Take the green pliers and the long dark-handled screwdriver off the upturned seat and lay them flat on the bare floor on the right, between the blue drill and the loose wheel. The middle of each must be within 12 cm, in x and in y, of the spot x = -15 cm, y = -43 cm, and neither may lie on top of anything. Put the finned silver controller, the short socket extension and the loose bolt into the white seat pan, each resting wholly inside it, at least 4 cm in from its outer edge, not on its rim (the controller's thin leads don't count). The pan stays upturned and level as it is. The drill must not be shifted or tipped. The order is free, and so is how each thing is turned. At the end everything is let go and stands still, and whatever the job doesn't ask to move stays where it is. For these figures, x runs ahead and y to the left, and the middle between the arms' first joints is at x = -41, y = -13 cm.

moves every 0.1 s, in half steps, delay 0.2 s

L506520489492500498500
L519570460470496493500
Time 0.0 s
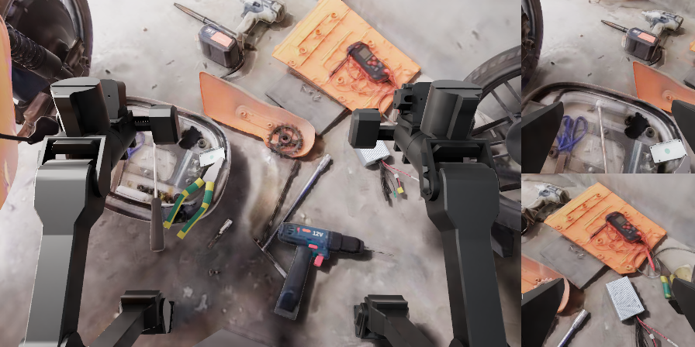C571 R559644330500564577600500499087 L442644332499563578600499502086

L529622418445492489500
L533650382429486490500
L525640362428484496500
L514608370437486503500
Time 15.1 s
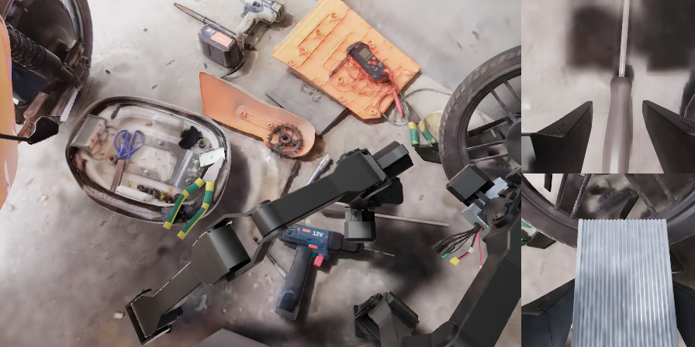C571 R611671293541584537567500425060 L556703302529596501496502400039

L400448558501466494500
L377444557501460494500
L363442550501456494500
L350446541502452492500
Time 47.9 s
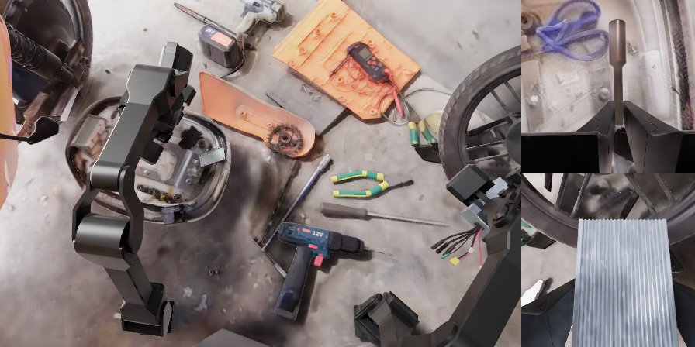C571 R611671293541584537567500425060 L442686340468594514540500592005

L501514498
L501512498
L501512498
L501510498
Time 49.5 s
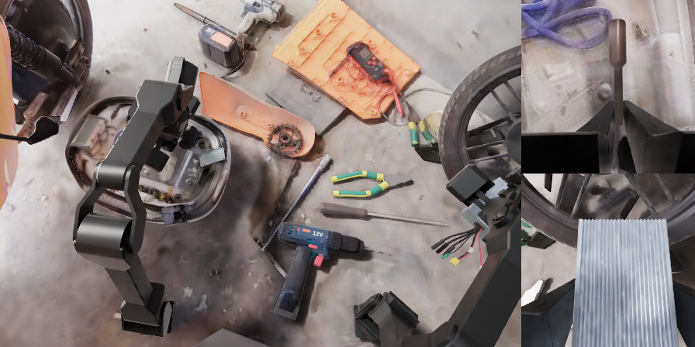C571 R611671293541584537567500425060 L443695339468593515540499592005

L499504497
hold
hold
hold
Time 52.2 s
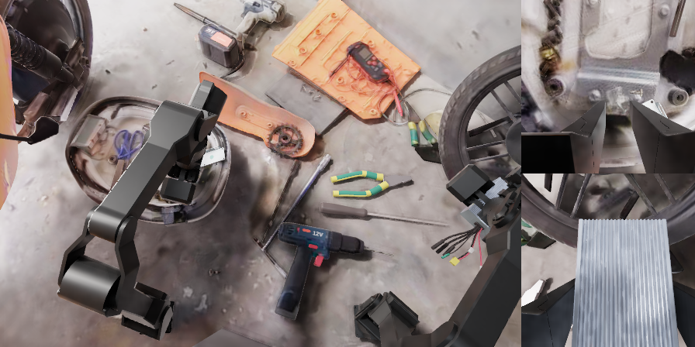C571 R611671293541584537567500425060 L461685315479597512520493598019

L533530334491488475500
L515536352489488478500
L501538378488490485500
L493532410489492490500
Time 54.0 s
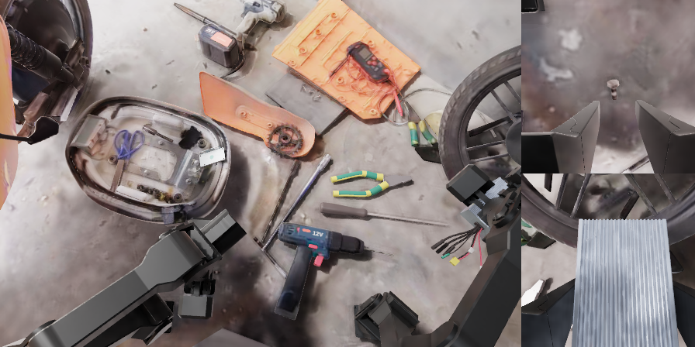C571 R611671293541584537567500425060 L471700265501600501505499600028

L501524498499502502500
L501522498
L501520498
L501518498
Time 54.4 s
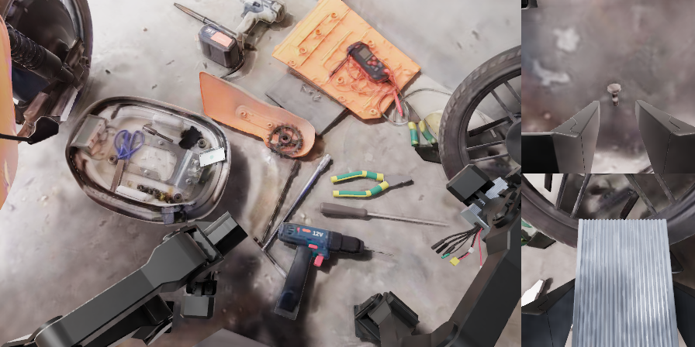C571 R611671293541584537567500425060 L471704265501600500505499600028

L499516497
L500514500
L500514500
L498514499
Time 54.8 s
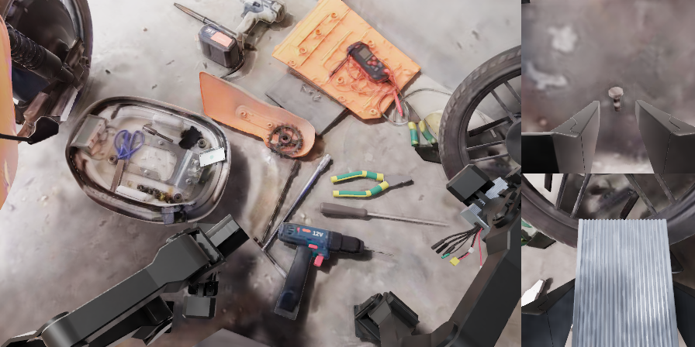C571 R611671293541584537567500425060 L471707265501600500505499600028

L499512497
L498512499
L500510500
L498508499
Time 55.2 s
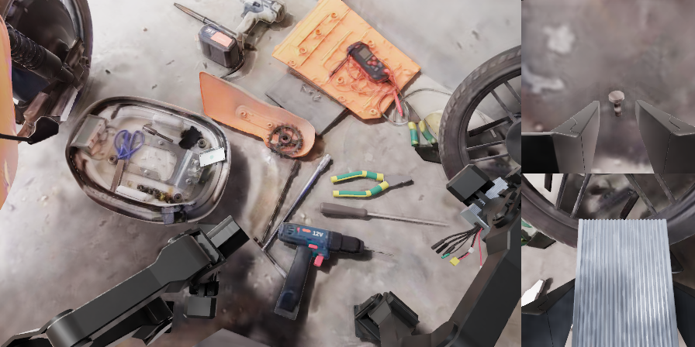C571 R611671293541584537567500425060 L471710265501600500505500600028

L499506497
L498510499
L500510500
L500510500
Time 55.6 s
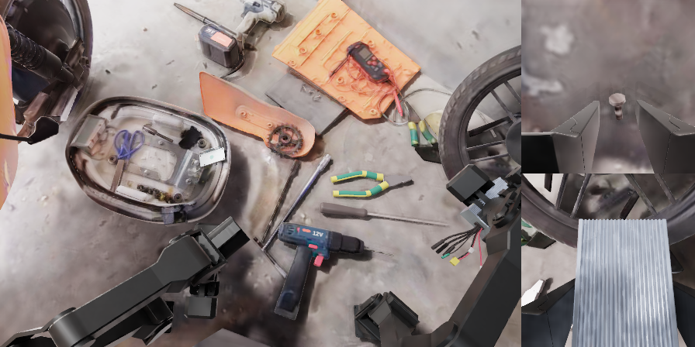C571 R611671293541584537567500425060 L471711264501600500505500600028

L498510499
L498512499
L500510500
L500508500
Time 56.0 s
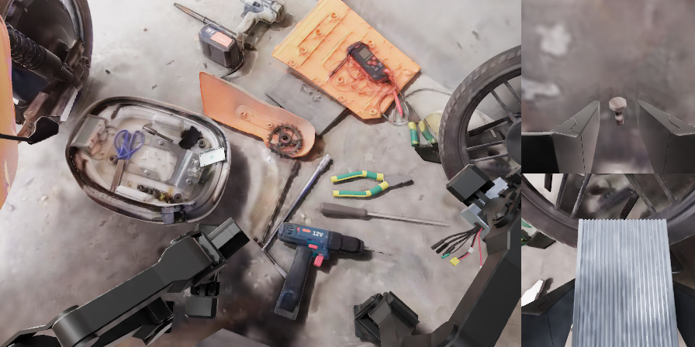C571 R611671293541584537567500425060 L471713264501600500505499600028

L499504497
hold
hold
hold
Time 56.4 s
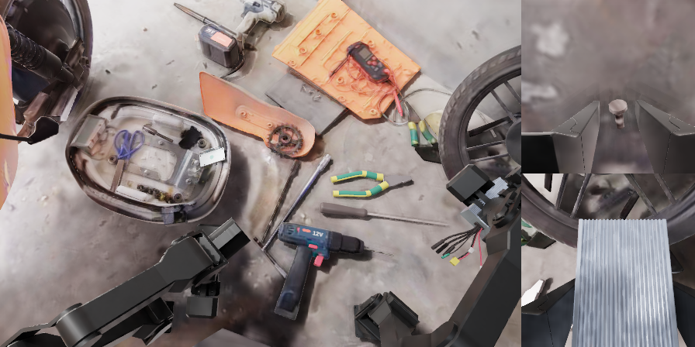C571 R611671293541584537567500425060 L471714264501600500505499600028

hold
L498500499499502502472
L497500501499502502472
L500500500498500499486
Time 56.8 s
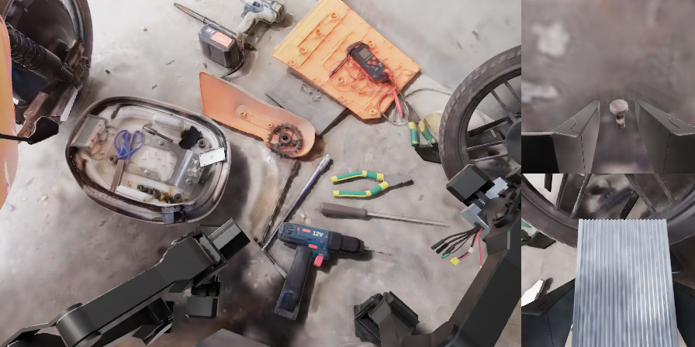C571 R611671293541584537567500425060 L471714264501600500505500600028

L500500500500500500490
L502500501500500500490
L502500501500500500490
L500488500
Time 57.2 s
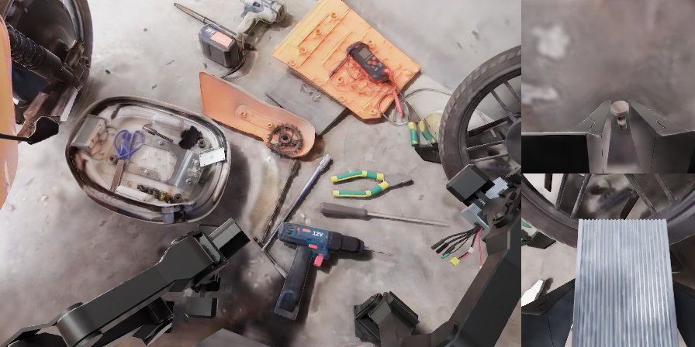C571 R611671293541584537567500425060 L471714264500600500506500600011

L500476500
L500476500
L498476499
L500472500
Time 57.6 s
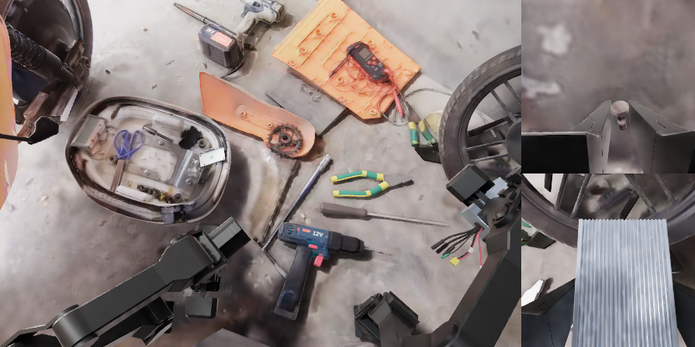C571 R611671293541584537567500425060 L471712264500600500506500600011

L500474500
L498476499
L498474499
L499476497
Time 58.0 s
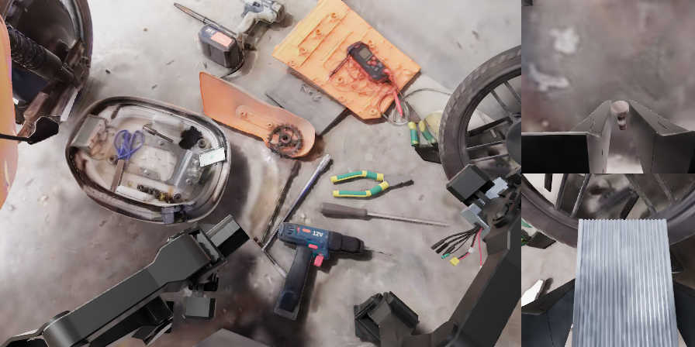C571 R611671293541584537567500425060 L471707264500600500506500600011

L499474497
L499472497
L498476499
L498476499
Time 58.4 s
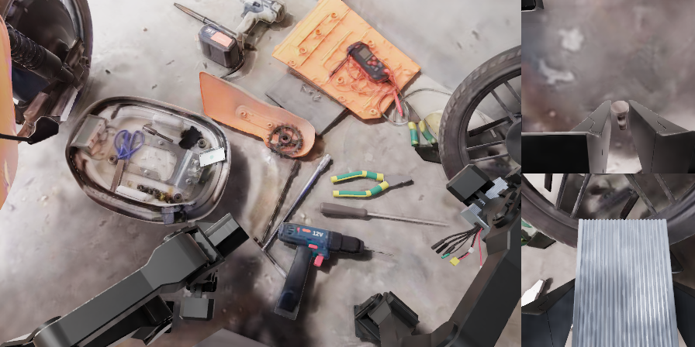C571 R611671293541584537567500425060 L471702264501600500506500600011

L498472499
L498474499
L499488497
hold
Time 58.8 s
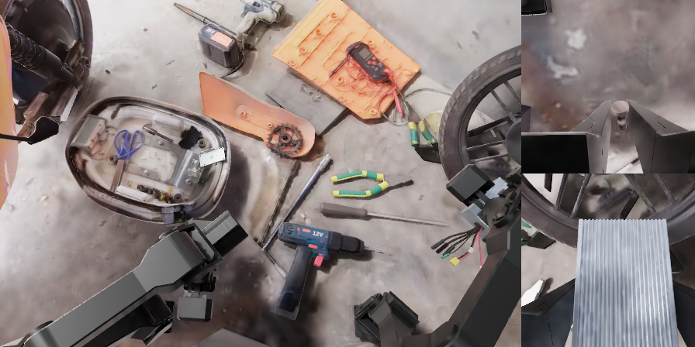C571 R611671293541584537567500425060 L471697264501600500506500600011

hold
hold
hold
L502496510
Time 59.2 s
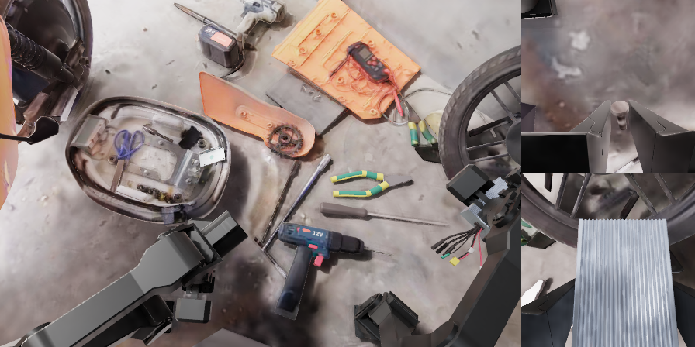C571 R611671293541584537567500425060 L470695263500600500506500600011

L507480538500498500490
L513464575
L508456610501496498490
L494454637501494498490
L470462651502494501490
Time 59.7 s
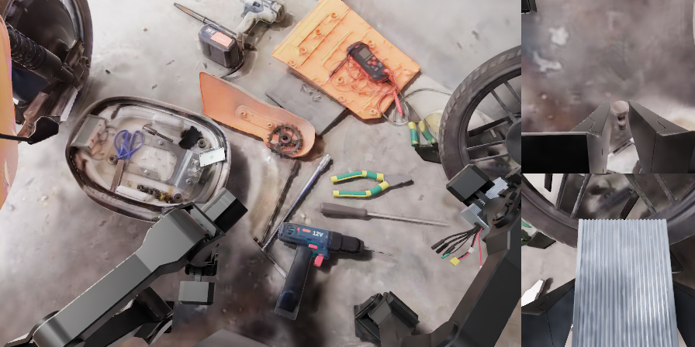C571 R611671293541584537567500425060 L472691274501600500504500600011

L449472654
L432484638499496502490
L433492607
L455498564
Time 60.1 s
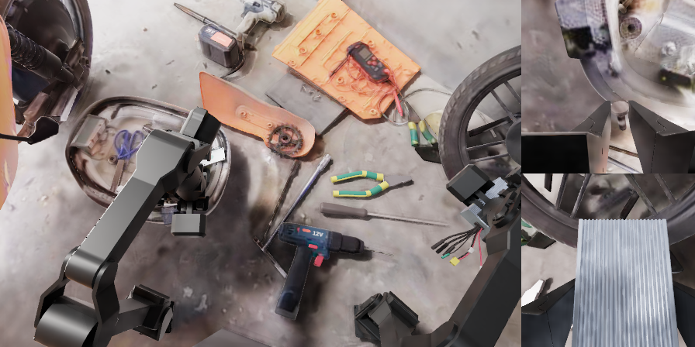C571 R611671293541584537567500425060 L465684303501600501500499600011

L480500526
L497500505
hold
hold
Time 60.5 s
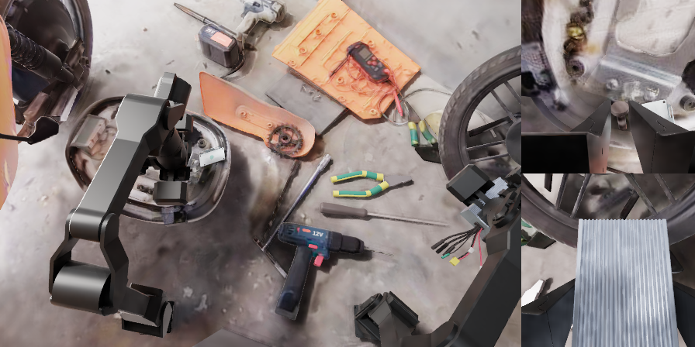C571 R611671293541584537567500425060 L457683315501600500499500600011

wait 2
L501510498
L498520499
L499522497
L501520498
L500518500
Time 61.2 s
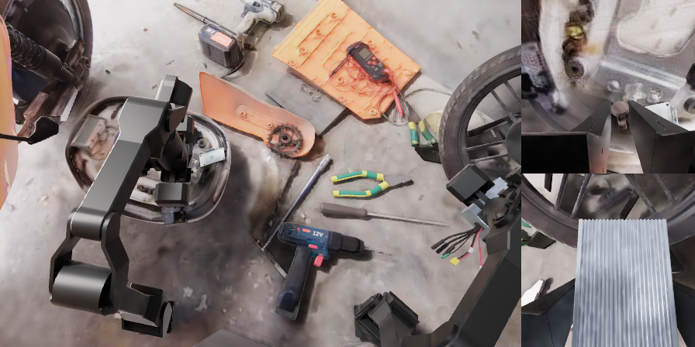C571 R611671293541584537567500425060 L457686314501600500499500600011

L498516499
L500516500
L500514500
L500512500
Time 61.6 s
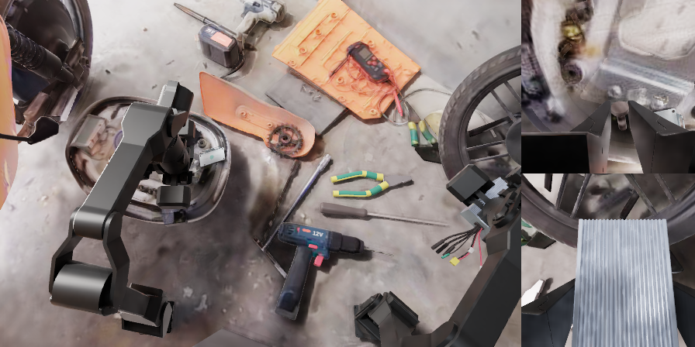C571 R611671293541584537567500425060 L457689314501600500499500600011

L501512498
L501510498
L500510500
L500510500
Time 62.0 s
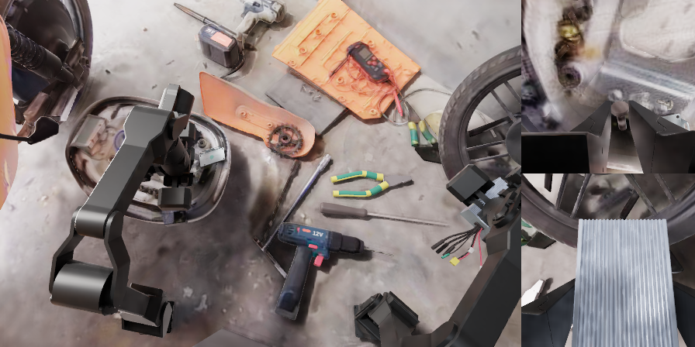C571 R611671293541584537567500425060 L457692314501600500499500600011

L501508498
L500506500
L498508499
L501510498
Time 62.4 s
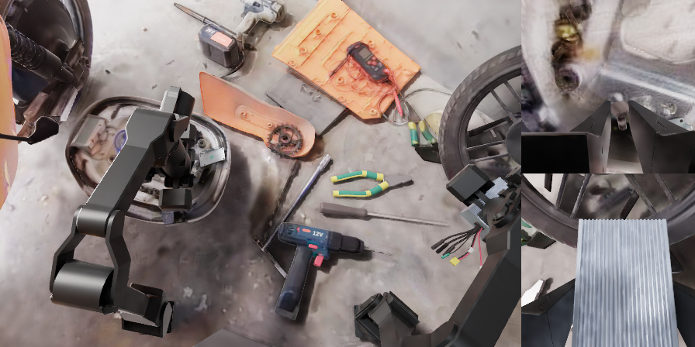C571 R611671293541584537567500425060 L457693314501600500499500600011

L501512498
L500510500
L500510500
L500510500
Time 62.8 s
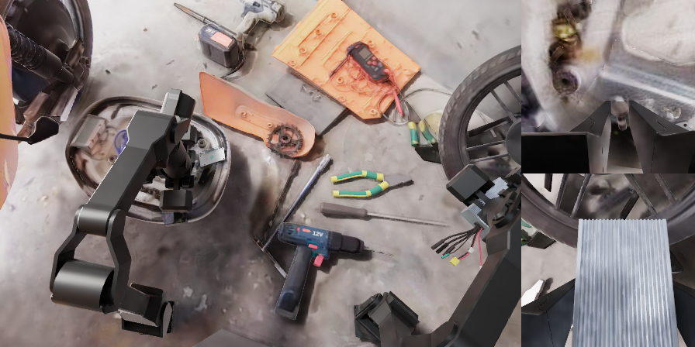C571 R611671293541584537567500425060 L457695314501600500499500600011

L500508500
hold
hold
hold
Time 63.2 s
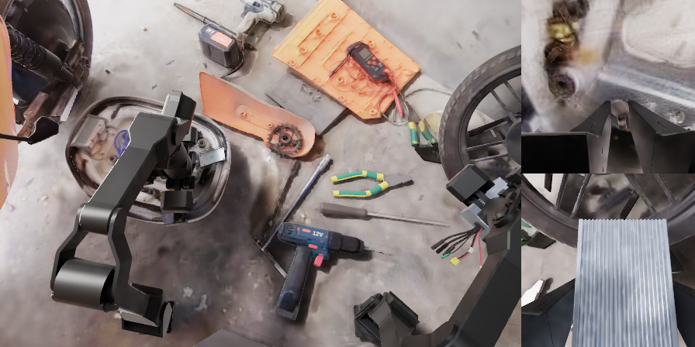C571 R611671293541584537567500425060 L457697314501600500499500600011

hold
L501498498500498500515
L500496500502498501515
L500496500502500501514
L500494500
L499486497
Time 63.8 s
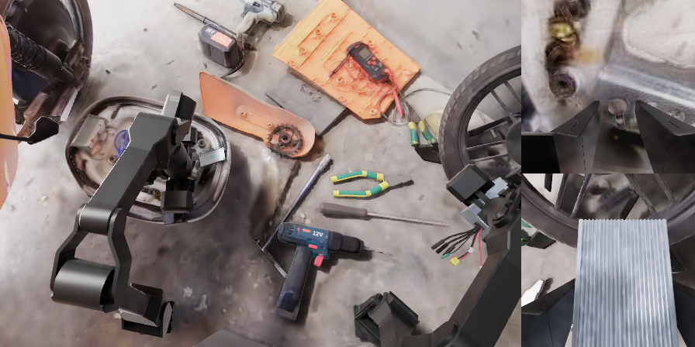C571 R611671293541584537567500425060 L457696314500600500498500600026

L500478500501502498500
L499472497501512498500
L499472493503522499500
L499480493502518501500
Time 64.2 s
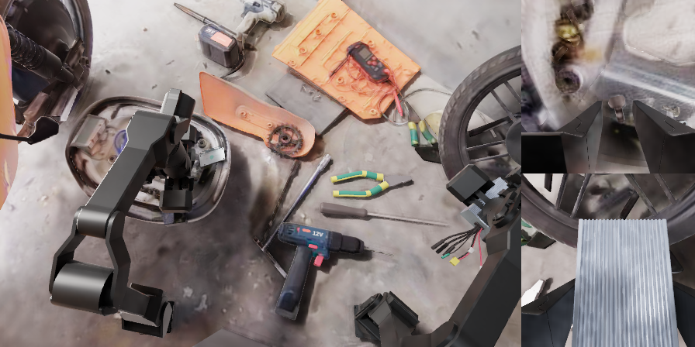C571 R611671293541584537567500425060 L457693314500600500500500600024

L499482493502520501500
L499480493503526499500
L498474487504534497500
L498476487503534499500
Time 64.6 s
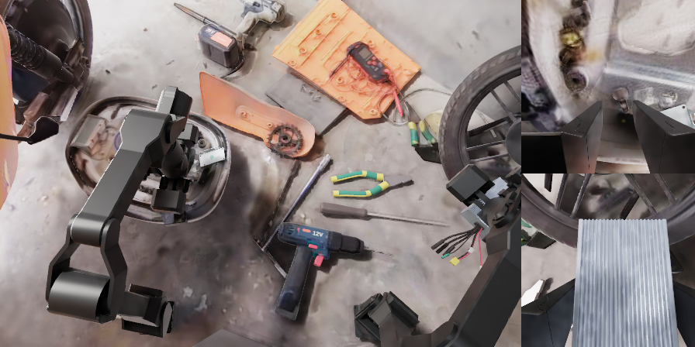C571 R611671293541584537567500425060 L457689312501600501514499599024

L499484493503520499500
L501494498502508501500
hold
hold
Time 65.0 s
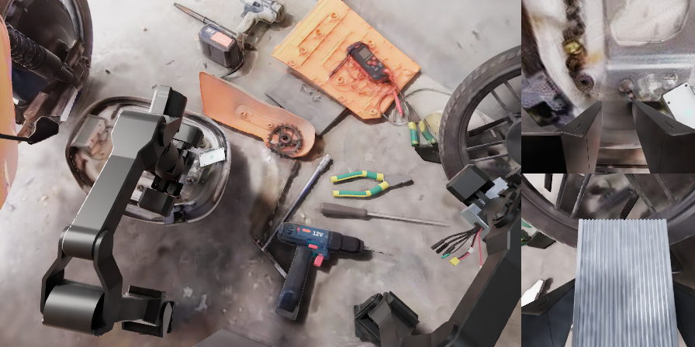C571 R611671293541584537567500425060 L456686311502600503533497595024

L493490496502502501500
L471468487509510509500
L444440473518518518500
L421416456524526528500
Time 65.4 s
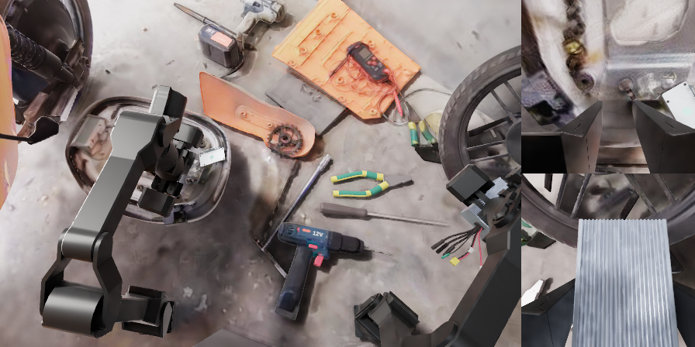C571 R611671293541584537567500425060 L456685311502600503533496594024

L411406437523530537500
L406406421521530542500
L411416411518526543500
L425430411513522541500
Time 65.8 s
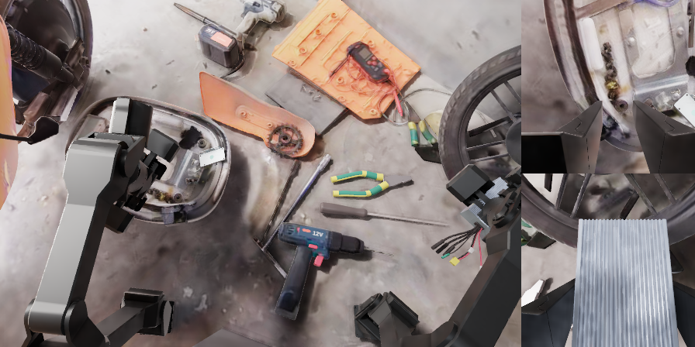C571 R611671293541584537567500425060 L440668300483596521552491585024

L445448424507516533500
L467470451505508521500
L488488480503502508500
L497498496
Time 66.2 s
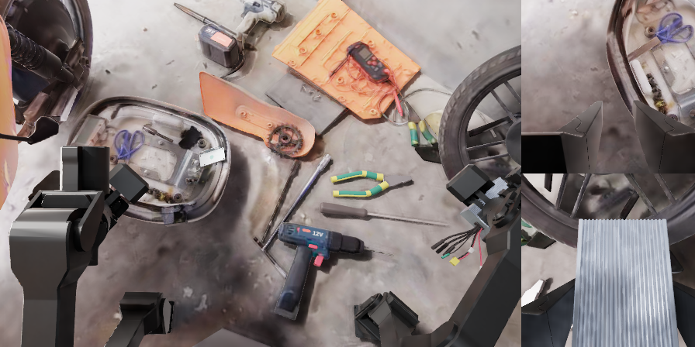C571 R611671293541584537567500425060 L427655285464588532565499576024

hold
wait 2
R499500506
R493496521500492500490
R483490545499480502490
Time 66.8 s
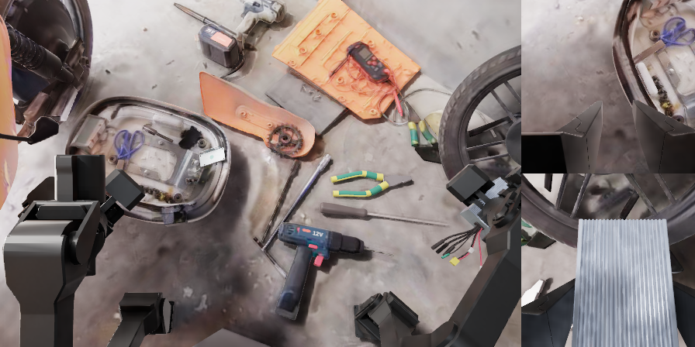C571 R611671293541584537567500425060 L426654283462587533565500576024

R471484568498470499490
R457482590498462499490
R439480608498454499490
R419480620499448502490
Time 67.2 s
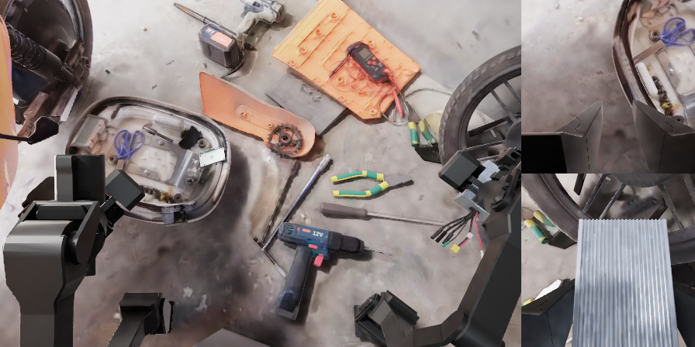C571 R608670301536584541575500434060 L426654283462587533565500576024

R395482630499442502490
R369486632498436499490
R344490630498430499490
R317496621500428500490
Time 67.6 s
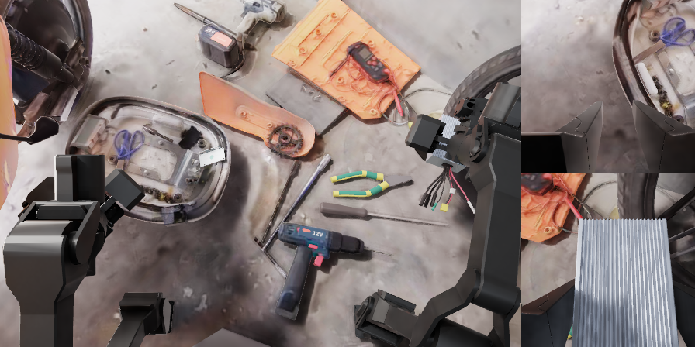C571 R590666328516585551595500469060 L426654283462587533565500576024

R292502603500426500490
R271508583500426500490
R253516558500426500490
R245522529502426501490
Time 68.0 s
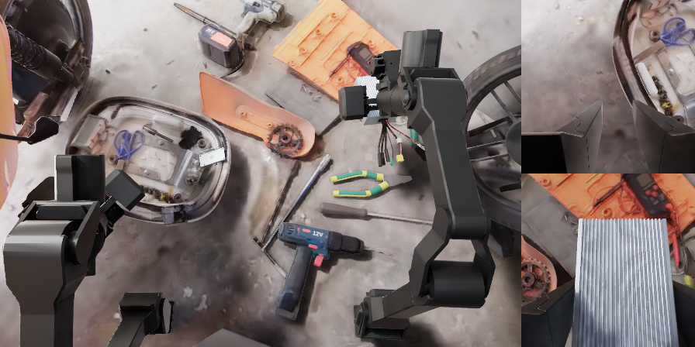C571 R552666351490585552598500519060 L426654283462587533565500576024

R242528497502428501490
R249530470502430501490
R260534444503434499490
R281536423502438501490
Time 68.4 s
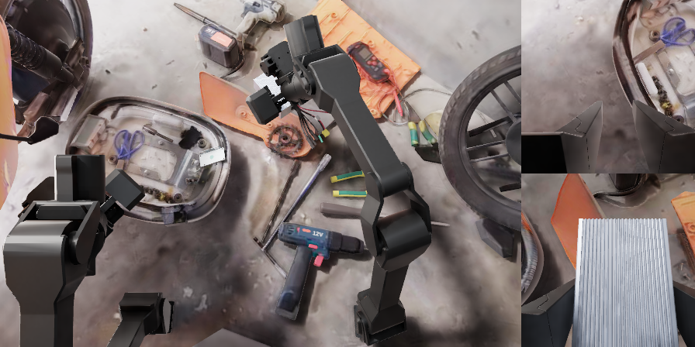C571 R501672356465585540576501565060 L426654283462587533565500576024

R305536411502444501490
R331534404502450501490
R360532409500458500490
R393526419500466500490
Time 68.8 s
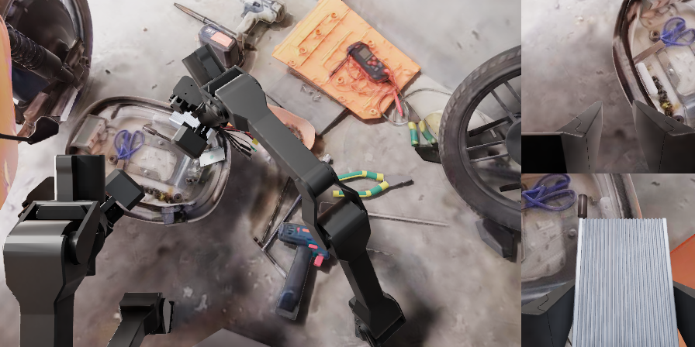C571 R458680340451584523543501590060 L426654283462587533565500576024

R426518439502476501490
R456510463502486501490
R482502486
hold
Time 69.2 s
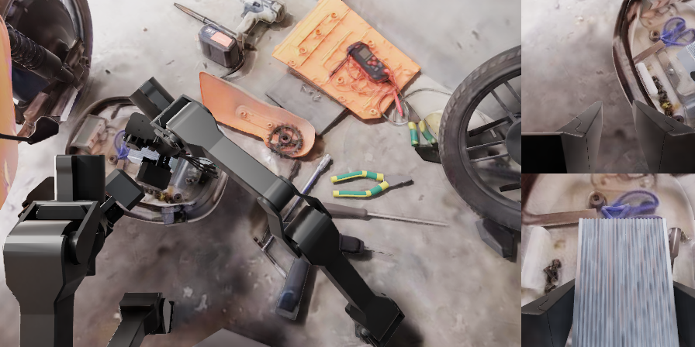C571 R439685325447584512522501597060 L426654283462587533565500576024

hold
hold
hold
hold
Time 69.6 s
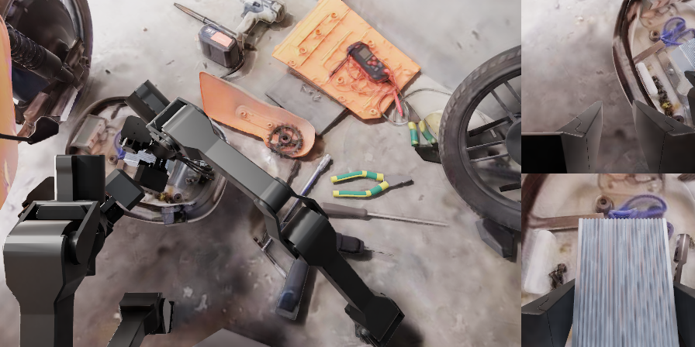C571 R438685325447584511521500598060 L426654283462587533565500576024

hold
R503508499
R505516498
R505520498
R504516500
R504514500
R504512500
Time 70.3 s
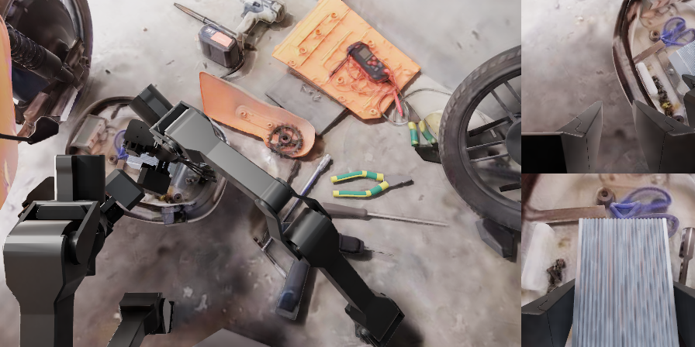C571 R438688324447584511521501598060 L426654283462587533565500576024

R503512499
R503510499
R503510499
R502510501
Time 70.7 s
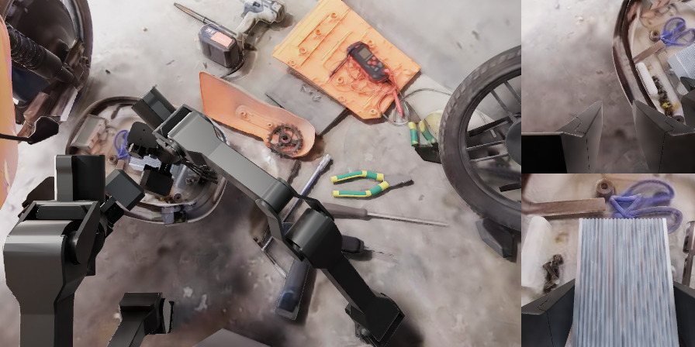C571 R439690324447584511521500598060 L426654283462587533565500576024

R502506501
R502506501
R503508499
R500510500
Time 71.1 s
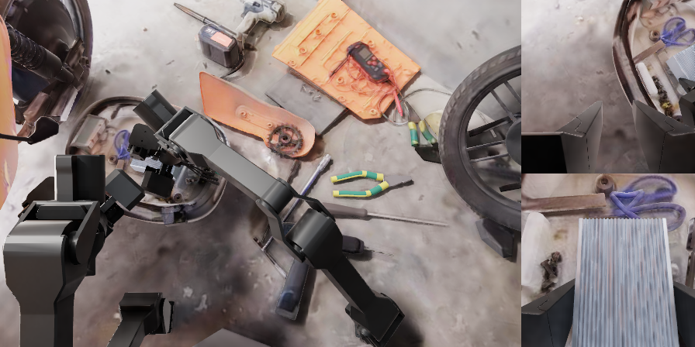C571 R439692324447584511521500598060 L426654283462587533565500576024

R500508500
R500508500
R502512501
R502512501
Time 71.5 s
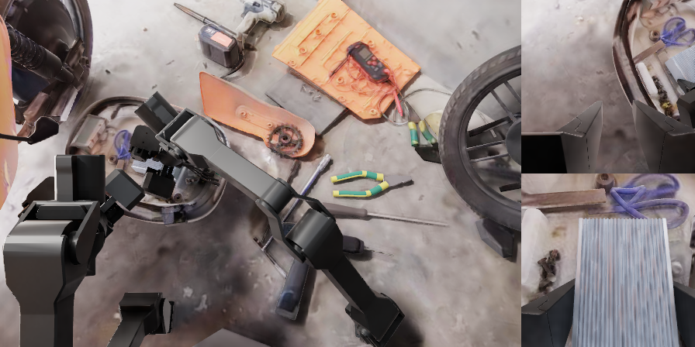C571 R439693324447584511521500598060 L426654283462587533565500576024

R502508501
hold
hold
hold
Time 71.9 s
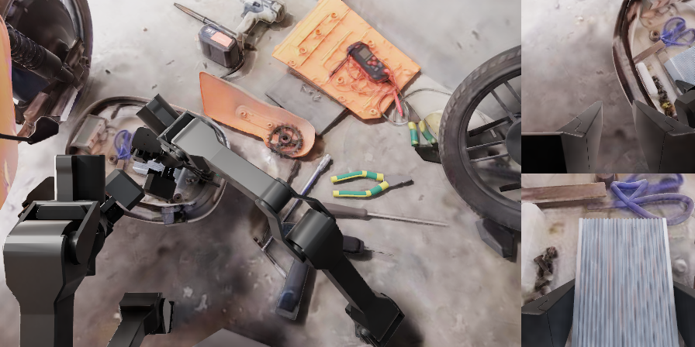C571 R439695324446584511521500598060 L426654283462587533565500576024

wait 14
R500498500500500500516
R500498500500500500516
R500494500500500500515
R500494500
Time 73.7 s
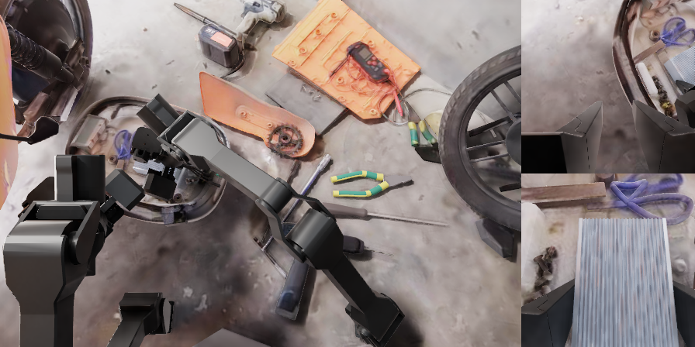C571 R440695324446584511521500598068 L426654283462587533565500576024

R501488498
R501482498
R498474499
R501470498499502502500
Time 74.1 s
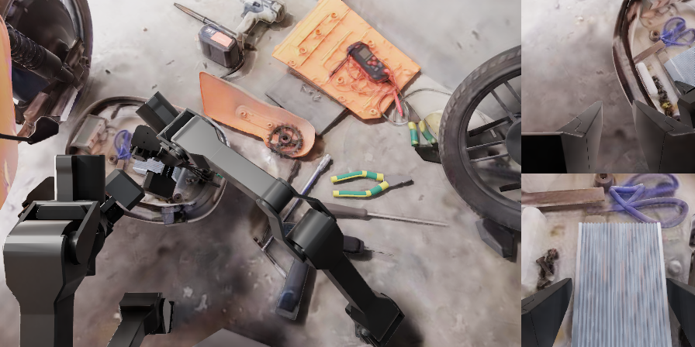C571 R440693324446584511521500598074 L426654283462587533565500576024

R501482498
R502484496501508503500
R504478497503512504500
R504484497503510504500
